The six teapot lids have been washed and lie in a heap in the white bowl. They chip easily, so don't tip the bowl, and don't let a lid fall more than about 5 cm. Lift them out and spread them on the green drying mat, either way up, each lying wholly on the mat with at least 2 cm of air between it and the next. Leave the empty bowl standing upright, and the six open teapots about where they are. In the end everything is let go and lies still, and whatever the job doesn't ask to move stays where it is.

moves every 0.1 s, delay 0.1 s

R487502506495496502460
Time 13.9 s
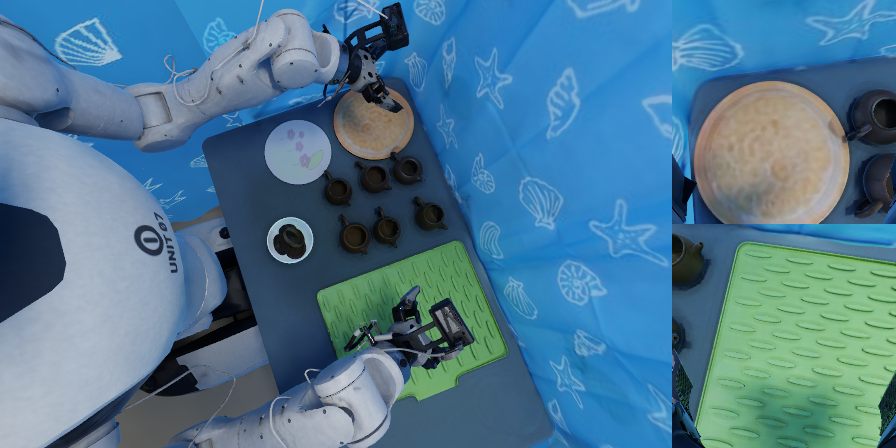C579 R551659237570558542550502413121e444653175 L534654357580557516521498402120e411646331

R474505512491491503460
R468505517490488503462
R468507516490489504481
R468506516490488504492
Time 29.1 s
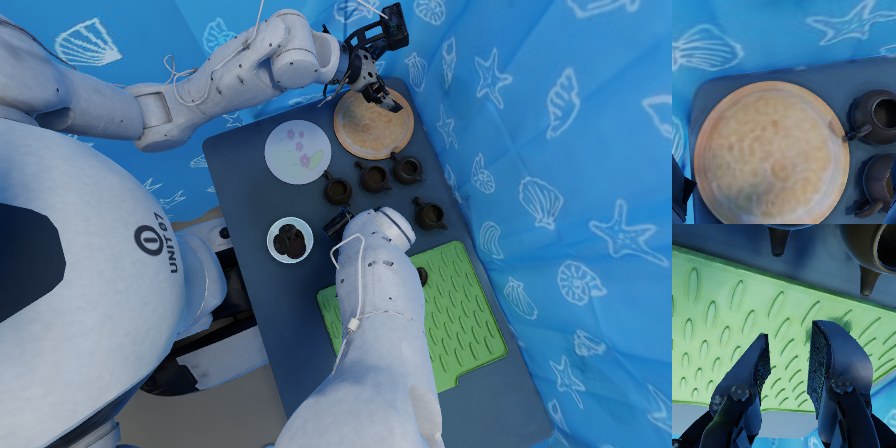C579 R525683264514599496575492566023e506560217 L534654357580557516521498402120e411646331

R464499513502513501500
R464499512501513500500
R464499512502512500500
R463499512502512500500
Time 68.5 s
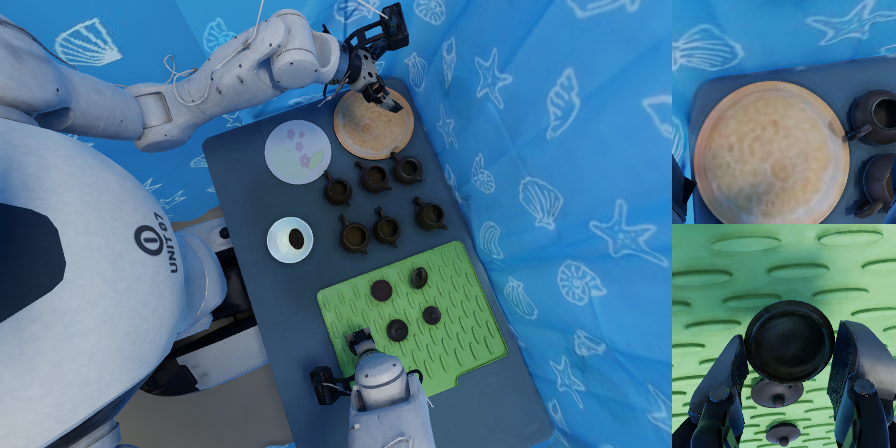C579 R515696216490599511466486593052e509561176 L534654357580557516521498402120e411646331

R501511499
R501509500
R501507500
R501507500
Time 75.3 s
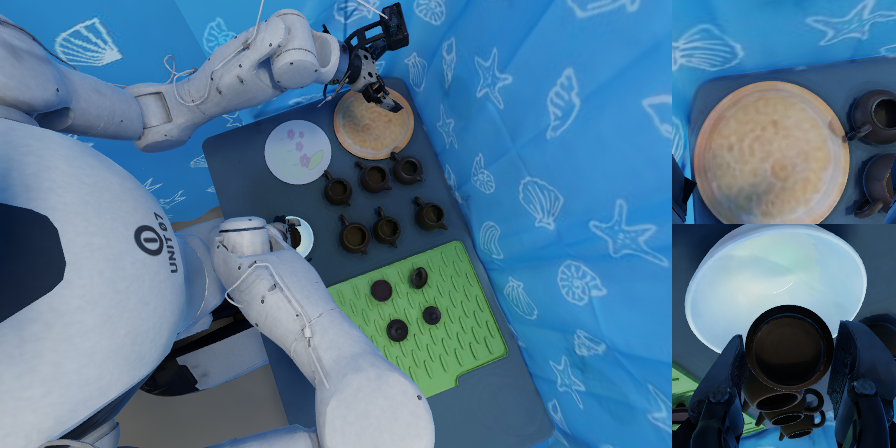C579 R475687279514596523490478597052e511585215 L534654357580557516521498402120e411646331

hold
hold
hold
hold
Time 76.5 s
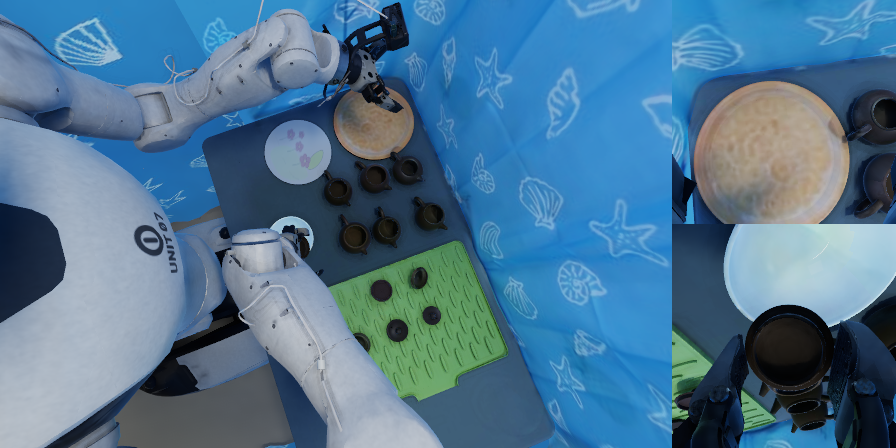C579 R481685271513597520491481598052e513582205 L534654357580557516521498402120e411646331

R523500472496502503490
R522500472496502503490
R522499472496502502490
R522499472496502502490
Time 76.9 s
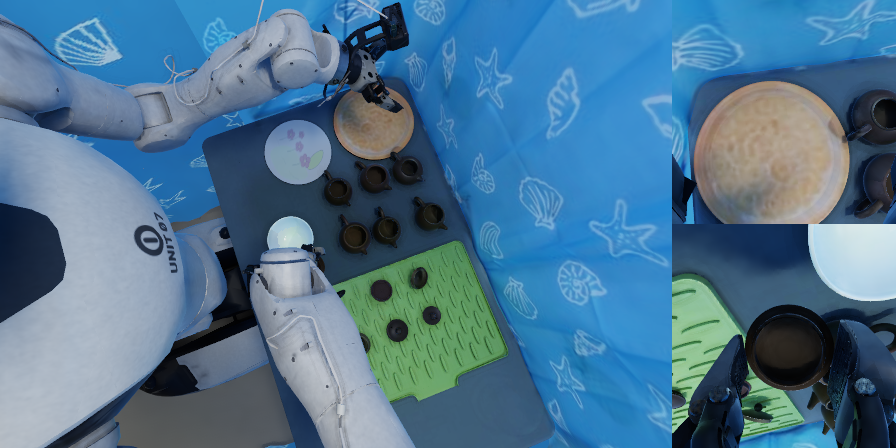C579 R489686259509599514493486599052e514578194 L534654357580557516521498402120e411646331

R522499472496502502490
R523501472496502502490e496480485
R523502473496503502490e495478490
R525506474496503501490
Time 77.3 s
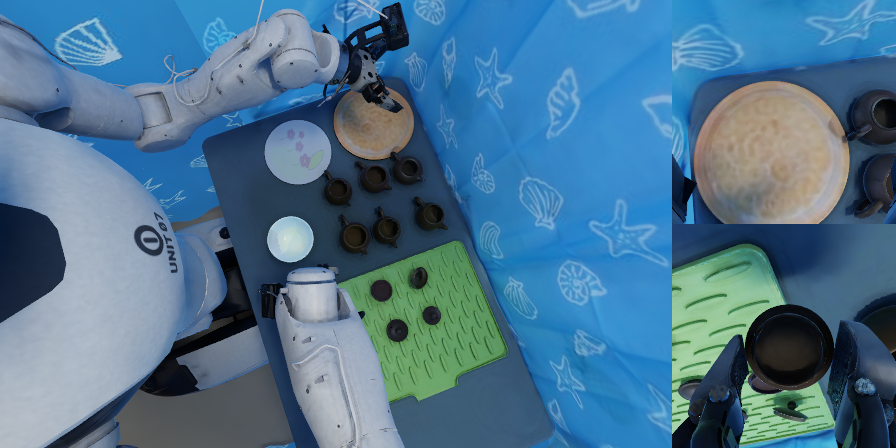C579 R497686248504600509495492600052e513573185 L534654357580557516521498402120e411646331

R522511475496502502490
R513509484497502501490
R510512491498502501490e501495511
R507517493498501502490e502497517
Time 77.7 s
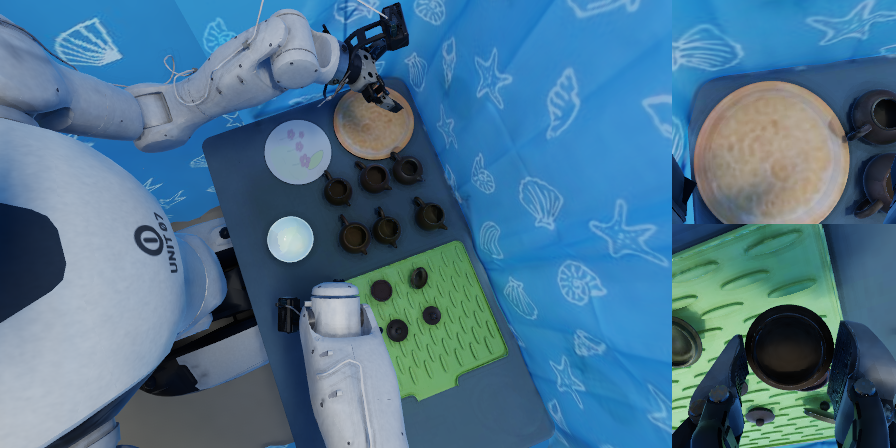C579 R503690241502600504498496600052e512571183 L534654357580557516521498402120e411646331

R509517490496501500490
R506511494
R501510497
R501510499
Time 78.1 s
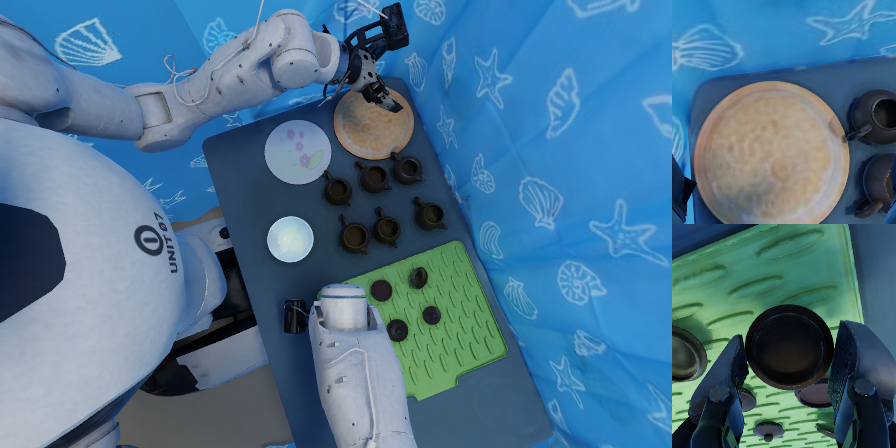C579 R505695238501600501499499600052e513571187 L534654357580557516521498402120e411646331

R501510499e501501511
R502508499499500501490e501500511
R502507498
R503507499
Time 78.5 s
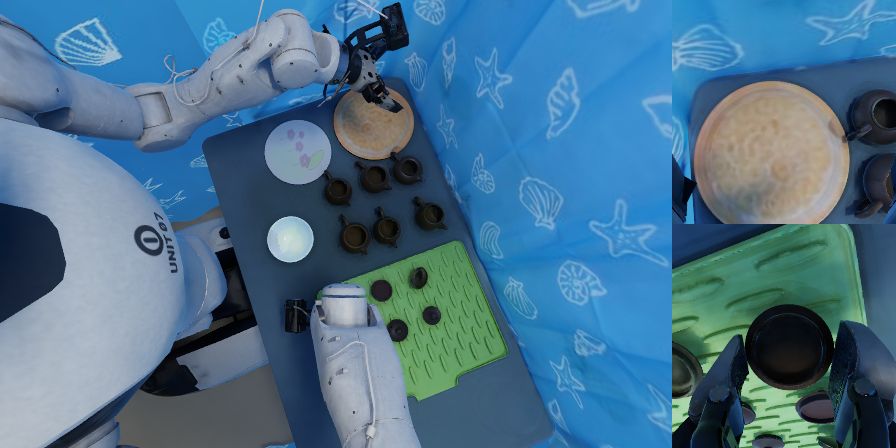C579 R505699238500600501499499600052e513573190 L534654357580557516521498402120e411646331

R500508498
R501506499
R501502500500500500514
R501500500500500500514
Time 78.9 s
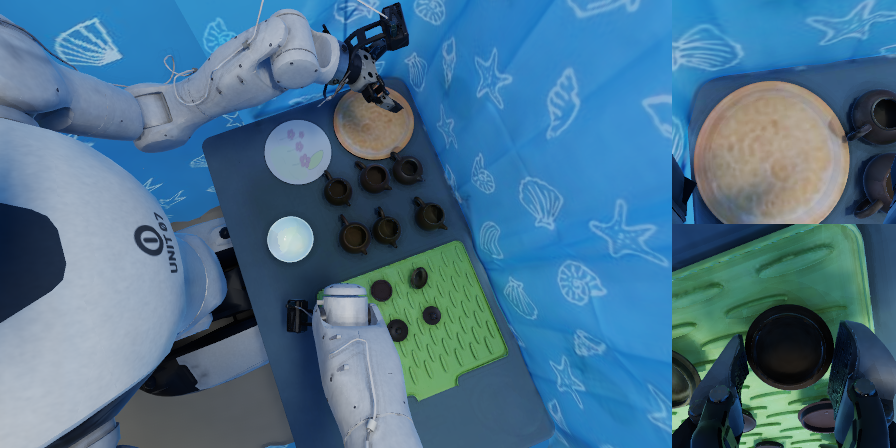C579 R505701238500600500499500600052e514574190 L534654357580557516521498402120e411646331

R501500500500500500512
hold
hold
hold
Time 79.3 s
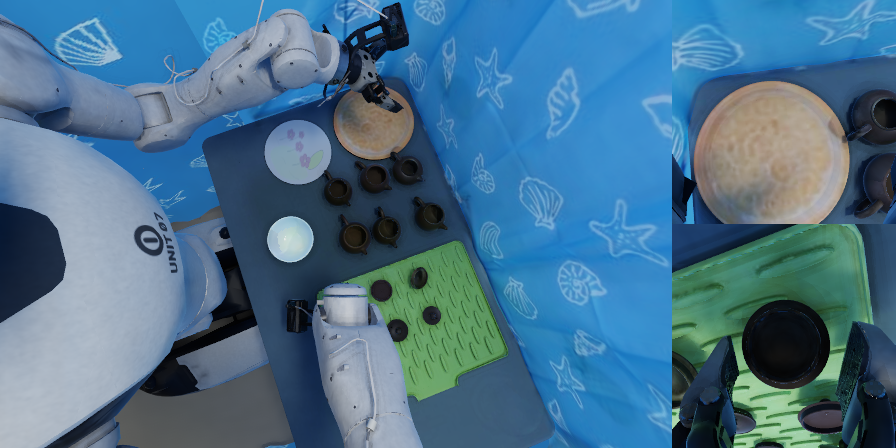C579 R505701238500600500499500600064e513573190 L534654357580557516521498402120e411646331

R501481500500500501500
R500462500500500502500
R502447502501501506540
R501442502501501510540
R505445503501500508540e483457490
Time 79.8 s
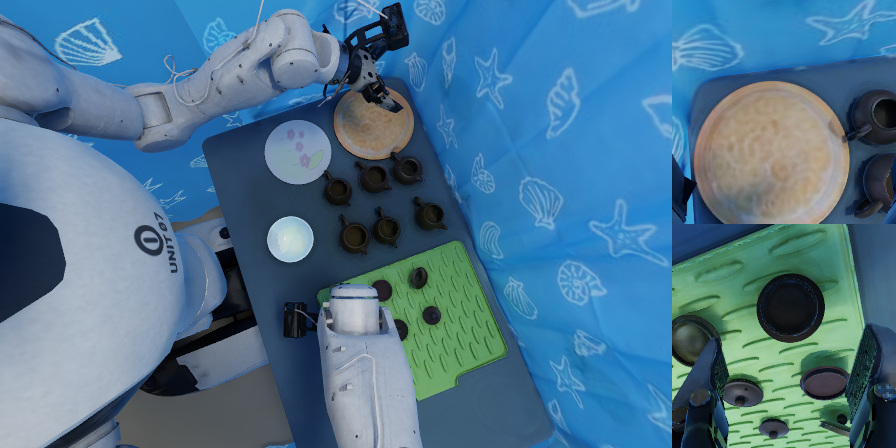C579 R504686237491600500499500600087e511563186 L534654357580557516521498402120e411646331

R504450503501500507524e482459498
R504472500500500503512
R505491500
hold
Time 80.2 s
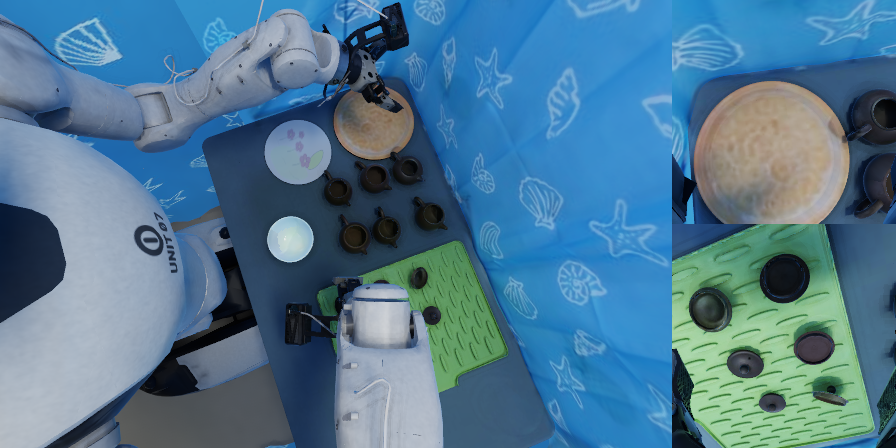C579 R505670238483598501500499600119e506551183 L534654357580557516521498402120e411646331

hold
hold
hold
hold
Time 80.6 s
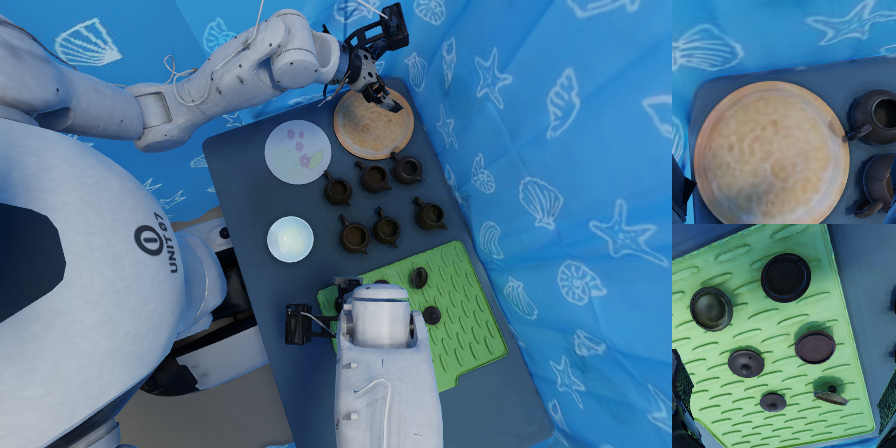C579 R505670238483599500500499600119e506551183 L534654357580557516521498402120e411646331

hold
hold
hold
hold
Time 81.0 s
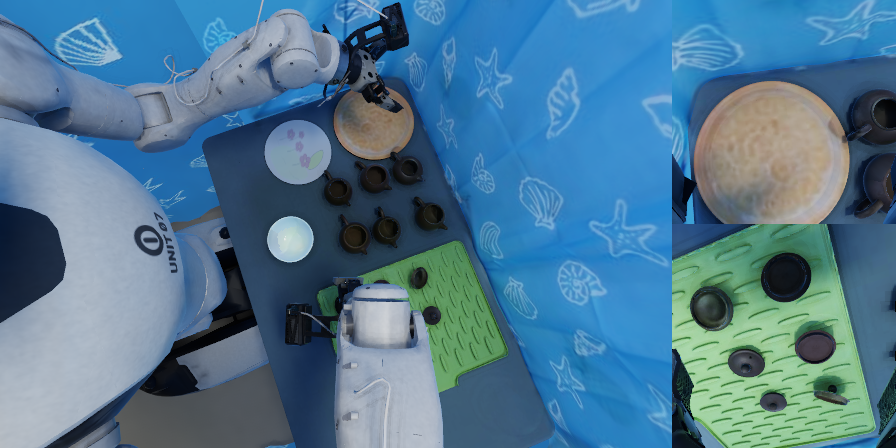C579 R505670238483599500500499600119e505551183 L534654357580557516521498402120e411646331

hold
hold
hold
hold
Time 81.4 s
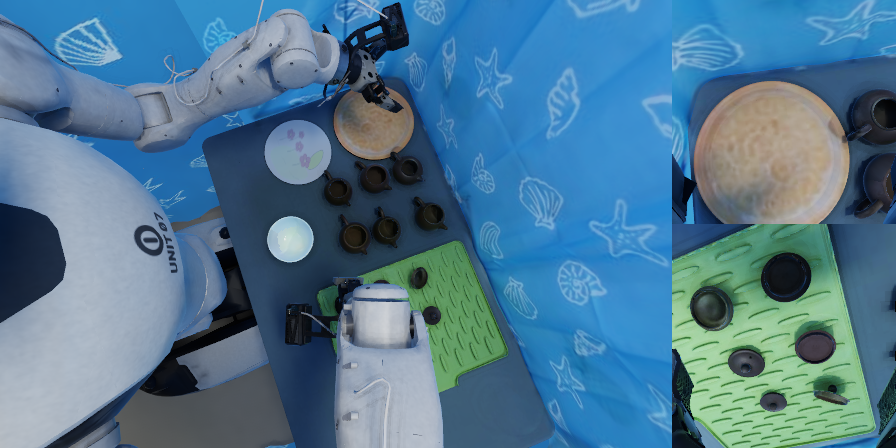C579 R505670238483599500500500600119e505551183 L534654357580557516521498402120e411646331

done
